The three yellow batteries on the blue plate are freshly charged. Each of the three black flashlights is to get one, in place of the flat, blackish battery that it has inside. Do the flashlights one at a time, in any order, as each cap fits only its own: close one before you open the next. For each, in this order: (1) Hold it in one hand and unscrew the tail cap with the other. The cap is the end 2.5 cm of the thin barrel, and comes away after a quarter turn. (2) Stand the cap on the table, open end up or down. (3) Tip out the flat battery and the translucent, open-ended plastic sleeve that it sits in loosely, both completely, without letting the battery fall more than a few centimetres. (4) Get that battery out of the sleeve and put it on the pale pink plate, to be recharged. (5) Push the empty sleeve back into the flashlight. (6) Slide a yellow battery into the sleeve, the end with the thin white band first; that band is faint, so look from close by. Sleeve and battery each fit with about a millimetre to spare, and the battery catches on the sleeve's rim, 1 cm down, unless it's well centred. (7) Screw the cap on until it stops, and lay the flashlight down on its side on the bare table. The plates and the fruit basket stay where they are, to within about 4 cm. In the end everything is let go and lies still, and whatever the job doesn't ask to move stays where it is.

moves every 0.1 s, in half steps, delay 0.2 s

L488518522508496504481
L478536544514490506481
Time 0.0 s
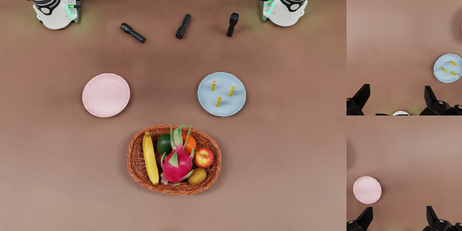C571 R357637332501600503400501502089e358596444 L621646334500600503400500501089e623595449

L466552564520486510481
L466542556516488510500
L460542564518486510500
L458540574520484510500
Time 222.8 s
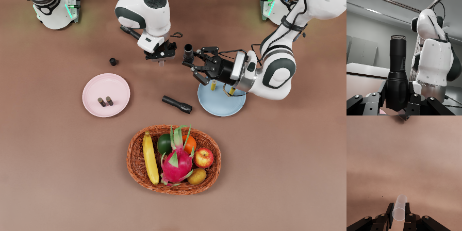C571 R482752401500600500402500481022e396611430 L506695368406476524529483594038e613614411

R502470500502498500490
R502440500
R502412500502494500490
R504420504502494500490
R504414500502484500490
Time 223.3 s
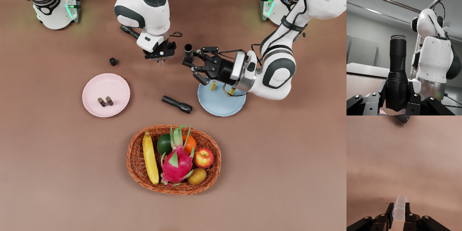C571 R481749400499600499402499481022e394610431 L506695368406476524529483594038e613614411

R504414498504476500490
R506410494506470500490
R508428494506476498490
R512426488506474498490
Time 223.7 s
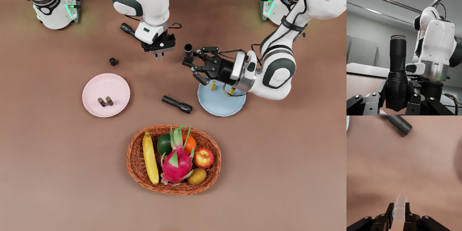C571 R480736398498600497404498474022e389605437 L506695368406476524529483594038e613614411

R512422486506470498490
R512412484508466500490
R514428488508474498490
R516422488508474498490
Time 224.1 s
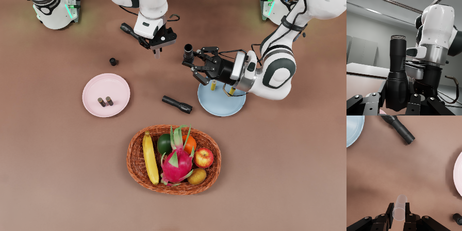C571 R479725395498600496408496461022e385602441 L506695368406476524529483594038e613614411

R516420486508470498490
R516410484508466498490
R518426488508474498490
R518424486508474498490
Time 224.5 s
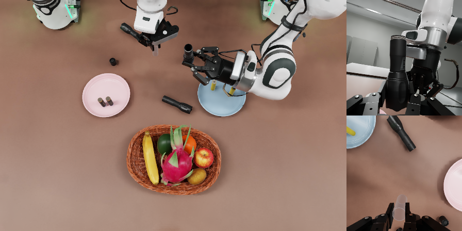C571 R479714392497600495414495449022e382600444 L506695368406476524529483594038e613614411

R518420486508470498490
R518412484508466498490
R518426488508472496490
R518422488508472496490
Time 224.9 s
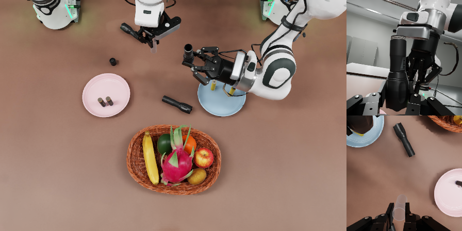C571 R478703388496600494422493438022e381599446 L506695368406476524529483594038e613614411

R518420486508470496490
R518410482510466496490
R520428488510472496490
R520424486510470496490
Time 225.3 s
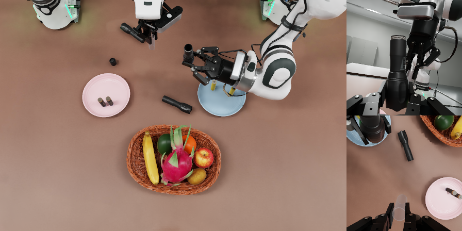C571 R478691384496600493432492428022e379598447 L506695368406476524529483594038e613614411

R518422484510468496490
R518412480508464496490
R518428484508472496490
R518424482508472496490 L476500506
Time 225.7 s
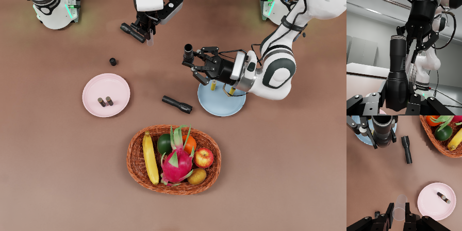C571 R477680381496600493443492419022e379598447 L506695368406476524529483594038e613614411

R518422482508468498490 L452500514
R518412476508464498490 L430500520
R520430478508470498490 L438500518
R522458472508474498490 L430500518
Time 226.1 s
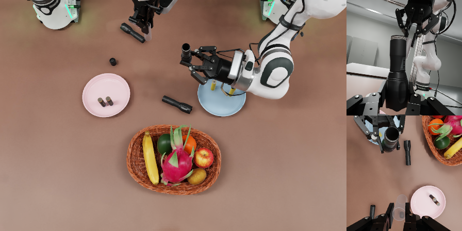C571 R477668378496600492454492412022e379598447 L502695369406476524528483594038e612614411

R522488468508476498490 L430502514
R524506466508476498490 L428502510
R524512468508480498490 L444504506
R524512474506486498490 L448506502
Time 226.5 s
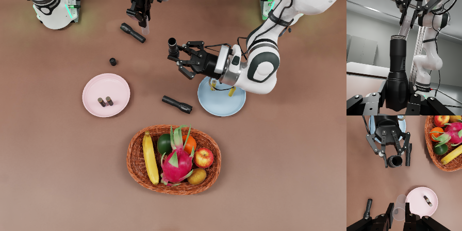C571 R476660376497600492464492407022e379598447 L492694374406477525529483594038e608614412

R526508480506490498490 L456508496
R526506484504492498490 L458510494
R524504484504492498490 L460510494
R524504484504492498490 L464510494
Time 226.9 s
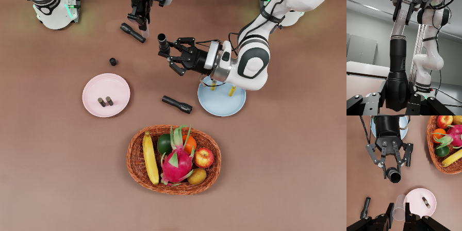C571 R476661375497600493468493406022e379599445 L485693377406478525529483594038e605614413

R524504484504494498490 L468510492
R518504488 L470508490
R512502492 L472508490
R506498498 L472508490
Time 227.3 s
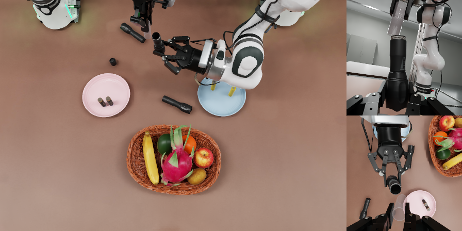C571 R478662373498600495470494405022e380599443 L481694378406478525529483594038e603615412

R500496502 L474508490
R496494504 L480508488
R496496504 L484508488
R494498504 L488508486
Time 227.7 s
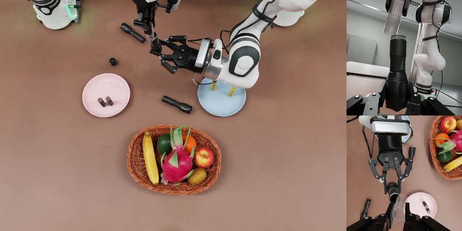C571 R480662372499600496471496404022e382601440 L479694379406478525529483594038e602616412

R494498504 L490508486
R494498502 L490508486
R494498502 L490508486
R494498502 L490508488
R494498502 L492506490
R494500502 L496502494
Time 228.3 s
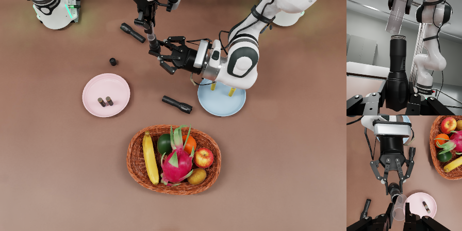C571 R480662372499600496471495404022e382601441 L477694378406477525529483594038e602617411

R494500502
R494502502 L504496500
R494504502 L504494502
R496504500 L506496502
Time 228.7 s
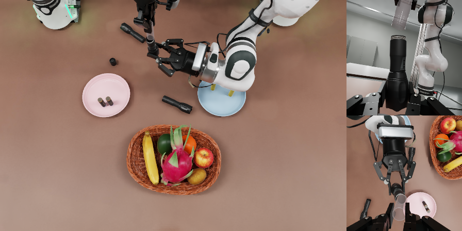C571 R480661373499600495471495404022e382600441 L476695377406476524529483594038e601619409

R498504500 L506496502
L506496502
L506496504
R504500500 L504496504
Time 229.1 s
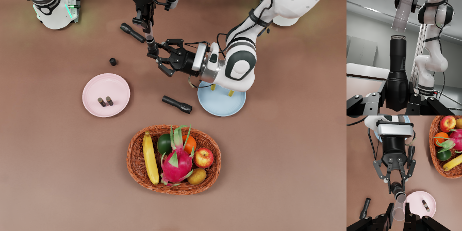C571 R479661373498600495471495404022e381600441 L476695376406476524529483594038e602619409

R504500500 L504498506
R504500500 L504498506
R504500500 L504498506
L504498506
L504498506
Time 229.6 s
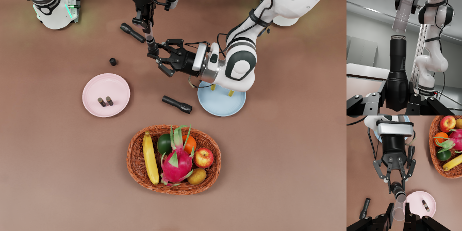C571 R479662373498600495471495404022e381600442 L476695376406476524529483594038e602619409

L504500504
hold
hold
hold
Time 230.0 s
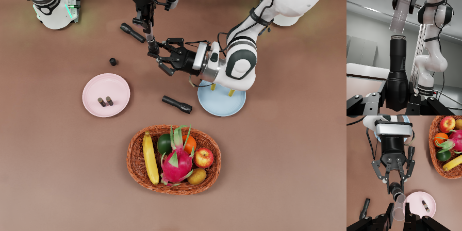C571 R479662373498600495471495404022e381600442 L477695377406476524529483594038e602618410

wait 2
R502506502
R500510504
R500514504
R500516506
R500516506
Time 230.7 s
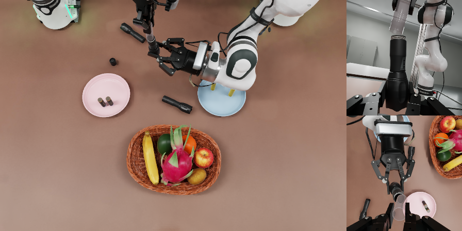C571 R479662373498600495471495404022e381600442 L477695377406476524529483594038e602618410

R500514506
R500512506
R500510506
R500508506
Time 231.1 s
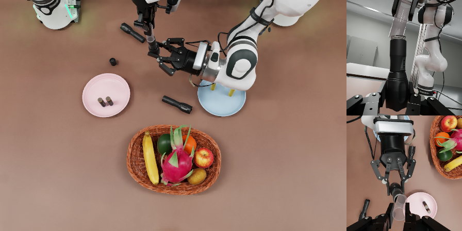C571 R479665373498600495471494404022e381600442 L477695377406476524529483594038e602618410

R500510506
R500510504
R500508504
R500508504
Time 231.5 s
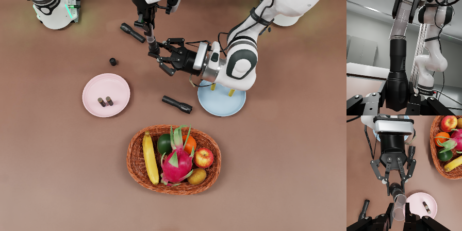C571 R479666373498600494471494404022e381600442 L477695377406476524529483594038e602618410

R500508504
R500508504
R500508504
R500508504
R500508504
R500506504
R500506504 L498496500
R500504504 L498496500
R500504504 L498496500
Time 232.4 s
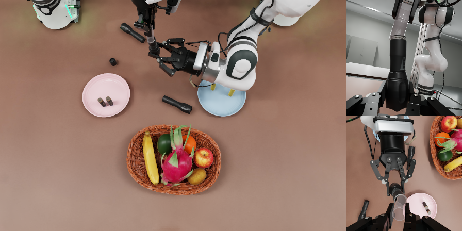C571 R479666373498600494471494404022e381600443 L477695377406476524528483594038e602618410

R500504504 L498496500
R500504504 L498496498
R500504504 L498494498
R500504504 L498494498
R500502504 L498494498
R500502504 L498494498
R500502504 L498494498
R500502502 L498494498
R500502504 L498494498
R500504504 L498496498
R500504504 L498496498
R500506504
R500506504
R500502506
R502496508
R502498510
R502498512
R504498512
R506500514
R506500516
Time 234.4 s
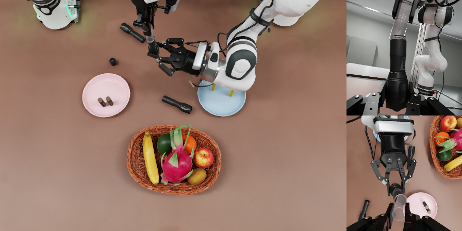C571 R479665373499600494471494405022e380600443 L477695377406476525529484594038e602618410

R506500518
R506500518
R506502518
R506504516
R504504512 L502504500
R504504512 L502504498
R506506512 L502504498
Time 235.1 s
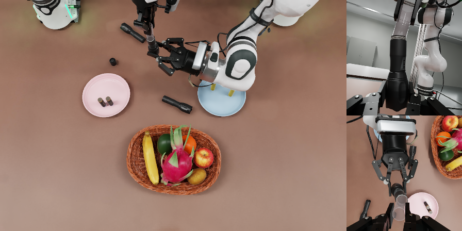C571 R479666374499600495471495405022e380599443 L476694377406476525529484594038e602618410

R504508510506498500490 L502504498
R504508506514498498490 L502504498
R504510504520498496490 L502504498
R504510500526498494490 L502502496
R504510498528496496490 L502502494
R506510496530494496490 L502500494
R508510496532494496490 L502498494
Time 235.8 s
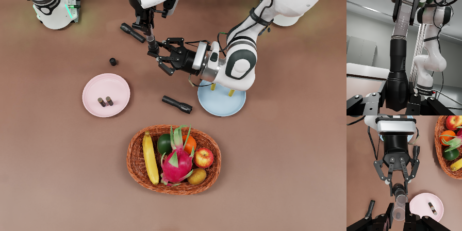C571 R478667374502600501469502405022e380600442 L477695378406476525529483594038e602618410

R510510494532494496490 L502498494
R510508496524494498490 L502498496
R512500496516492498490 L502498496
R512492498510492500490
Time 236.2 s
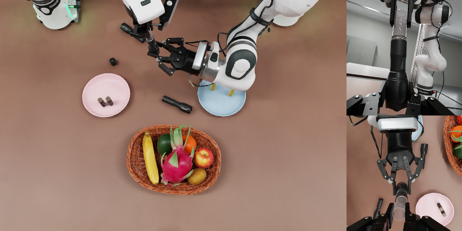C571 R478669374505599513468514406022e381601438 L477695377406476525529483594038e602618410

R512488502508492500490
R510488504506492500490
R510488504506492500490
R510488502504494500490
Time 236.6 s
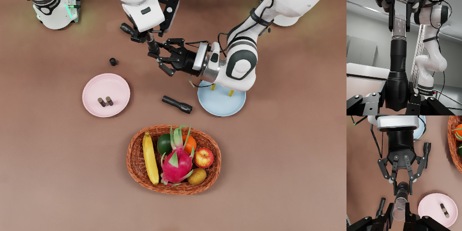C571 R478670373505598517469517407022e382602435 L477695377406476525529483594038e602618410

R510490502
R510492502 L500506498
R510492502 L500506498
R510494502 L500508498
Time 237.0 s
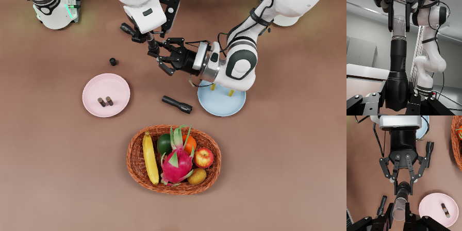C571 R478669373504598520471520406022e383603433 L477694377406475525530483594038e602618410

R508494502 L500508498
R508494502 L500508498
R508494502 L500508498
R508494502 L500508498
R508494502 L500508498
R508494502 L500508498
R508494502 L500508498
R508494502 L500508498
R508494502 L500508498
R506498500 L500508498
R506500500 L500508498
R504504500 L500508498
R504506500 L500508498
R502508498 L500508498
R500510498 L500508498
R500514498 L500508498
R500516498 L500506498
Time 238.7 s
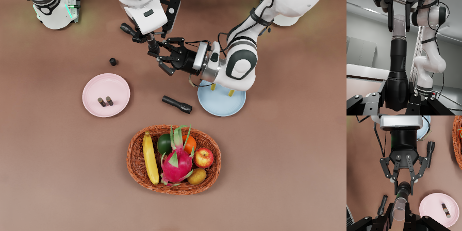C571 R478669373504598520472521406022e383604433 L477694377406475525530483594038e602618410

R500518498 L500504498
R500520498
R500518500
R500518500 L498496498
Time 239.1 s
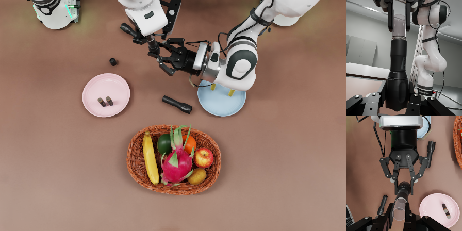C571 R478670373503598521472521406022e383604432 L477695377406476525529483594038e602618410

R500518500 L498494498
R500518500 L498494498
R498518500 L498492498
R498516500 L498492498
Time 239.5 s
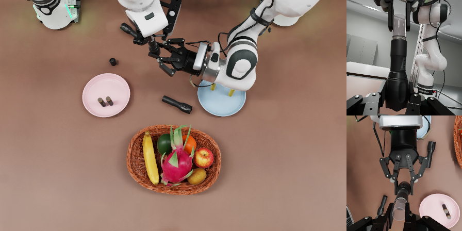C571 R478671373503598521472521406022e383604432 L477696377406477524529482594038e602618410

R498516500 L496490498
R498514500 L496490498
R498514500 L496490498
R498514500 L496490498
R498514500 L496490498
R498514502 L496488498
R494508502 L496490500
R494500502 L496490500
R492494502 L496492502
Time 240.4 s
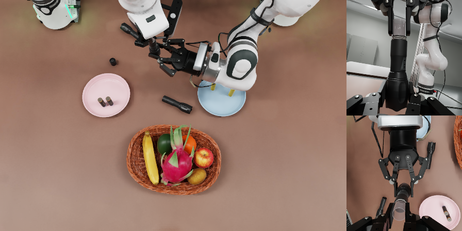C571 R479673373504598520472521406022e383604432 L477696377406477524528482594038e602618410

R492492502 L496494502
R492494502 L498496504
R494496502
R496500500
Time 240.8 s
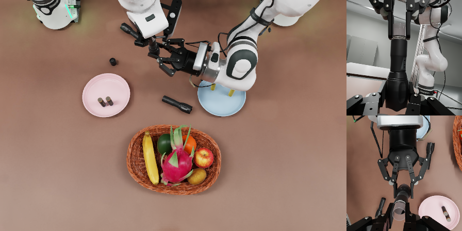C571 R479673373504598519472519406022e383604433 L477695377406477524528483594038e602618410

L502504502
L502504500
L502504500
L502504500
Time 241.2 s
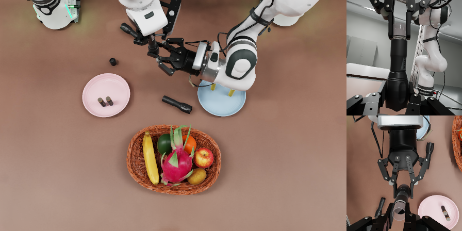C571 R479673373504598518472519406022e382603434 L477694377406476524529483594038e602618410

L502504500
L502504500
L502504500
L502504500
L502504500
L502504502
R498500498502500500520 L502504502
R498500498502500500520 L502504502
R498500498502500500520 L502504502
R502498496500500500511 L500502504
R504498492 L496500510
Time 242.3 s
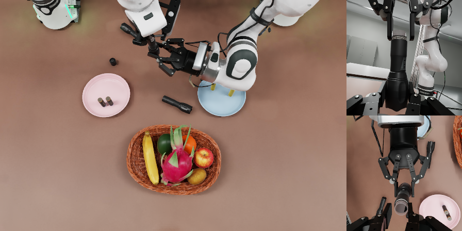C571 R478673374504598520471520406037e382603434 L477695376406476524528483594038e602618410

R506496492 L492498514
R506496492 L492500514
R506496492 L494500510
R506496492 L496500506
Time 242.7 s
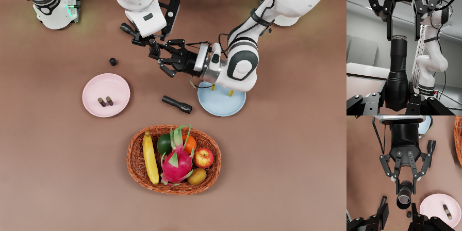C571 R478674374504598520471520406042e382603434 L477695376406476524528483594038e602618410

R506498492
R504498492
R502476490 L530500490
R500454486 L558500482
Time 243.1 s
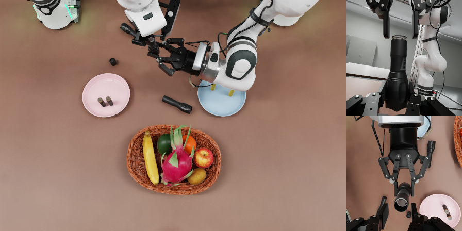C571 R478673374504598520471520406042e382603434 L477695377406476525529483594038e602618410

R498436484 L584500476
R502452492504508502494 L602500474
R510474500506516502494 L612500480
R516496506510522504494 L610498486498504496490
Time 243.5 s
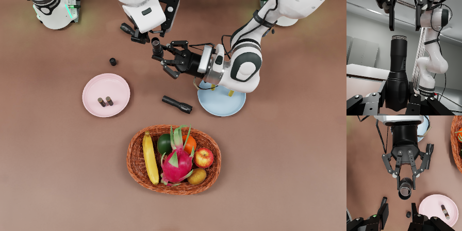C571 R478667372506598519472520406042e382603433 L482695373406474522527482594038e604618409

R520520514514528504500 L608494490498504496490
R524532518518532502500 L608492494498506496490
R524536520518534502500 L604492496498506494490
R524540518516536502500 L606492494500506494490
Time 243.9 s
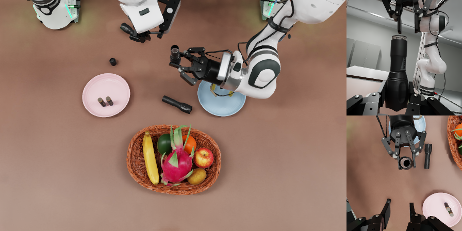C571 R480665372507597522462523410036e383605431 L496696368406473521526482595038e610618408

R524542516516538502500 L606492492500506494490
R522542518516538502500 L604492494500506494490
R520544520516538502500 L606492492500506494490
R518546520514538502500 L606494492500506494490
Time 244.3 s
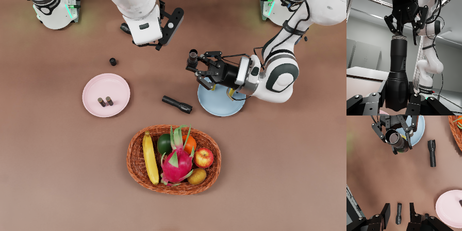C571 R483671373511595529448530420036e384606429 L510696364406472521526482595038e615617408

R516544520514538502500 L604494494500506494490
R514546522514538502500 L604494494500506494490
R514546522514538502500 L604494492500506494490
R512544522514538502500 L600492492500508494490
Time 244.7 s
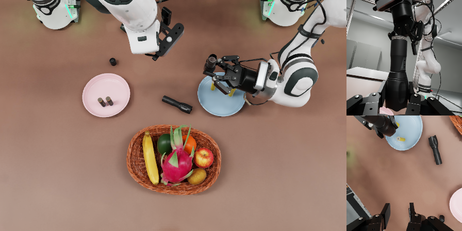C571 R487677374517593534435536433036e384607427 L525696360406472520526482595038e620617408

R516550522516542504500 L572492498500508494490
R518554522520548504500 L544492504500508494490
R522558520522552504500 L518494510500508494490
R526562518522554502500 L508496516500508494490
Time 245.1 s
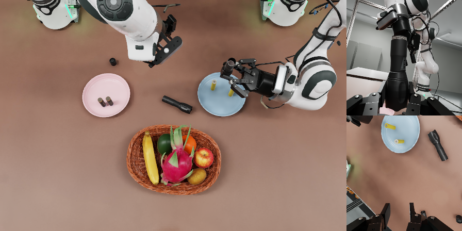C571 R490683376524590537424541449036e384607427 L537695356406471520526482595038e625617408

R530562514522554504500 L506496516500508494490
R532560514522554504500 L506496512498506494490
R534556512522554504500 L506496508498504496490
R538554510522554504500 L506498504
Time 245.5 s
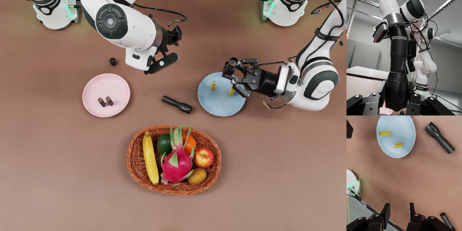C571 R495691377533586539414545475036e384608426 L538695357406472522527481594038e625616408

R540552506522554504500 L504500502
R542552504522554504500
R544550502522554504500 L500504502
R546548500522554504500 L498504502
